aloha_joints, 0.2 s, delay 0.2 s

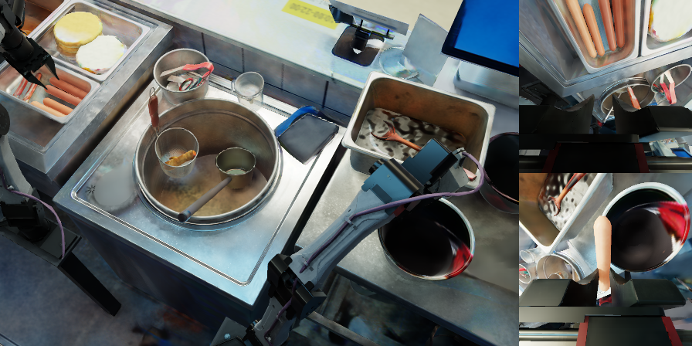R joints -24 104 129 -83 -4 18, 357 -473 320, 52 -15 -84, -58 -78 -23, 20. L joints 29 108 116 -89 4 -45, 322 478 229, 17 2 -99, 95 -28 16, 37. Camera -178 -437 1218, 45 24 -86, 47 -88 0
[0.512, 1.882, 2.017, -1.550, 0.069, -0.787, 0.42, -0.422, 1.810, 2.257, -1.448, -0.077, 0.308, 0.23]

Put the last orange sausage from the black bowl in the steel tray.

[0.325, 1.745, 2.021, -1.577, 0.451, -0.669, 0.50, -0.156, 1.649, 1.984, -1.396, -0.290, 0.461, 0.00]
